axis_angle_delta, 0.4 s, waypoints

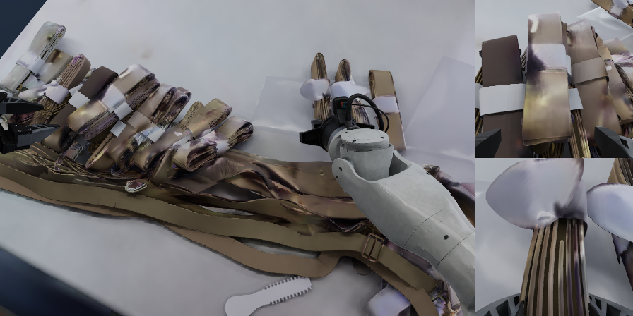R 585 -166 40, 64 17 -75, 26 -96 0, 27. L 451 364 183, 47 -63 -62, -65 -72 24, 60. Camera 154 -36 924, 35 5 -94, 14 -99 0

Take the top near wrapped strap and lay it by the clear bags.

right position: -0.1 0.0 -0.4; rotation: -0.27 0.68 0.68 0.1; gripper: 0.0
left position: -0.1 0.1 -0.3; rotation: -0.62 0.75 0.24 0.4; gripper: 6.0
